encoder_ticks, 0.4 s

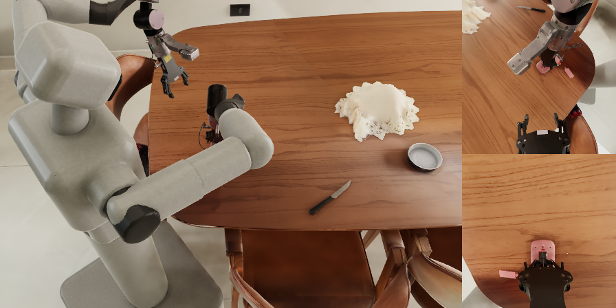R joints 86 3 -114 -71 124 51 -28, 423 63 34, 10 12 -99, 76 -65 0, 0. L joints -112 67 126 -100 -44 32 -54, 404 264 157, 8 -33 -94, -97 -25 0, 70. Camera -85 -644 1162, 37 46 -81, 78 -62 0
3022,2084,746,1237,3461,2631,1734,0,772,2813,3484,905,1552,2414,1436,70

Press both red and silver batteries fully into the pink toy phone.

3014,2085,742,1240,3453,2625,1739,0,772,2813,3484,905,1552,2414,1436,71
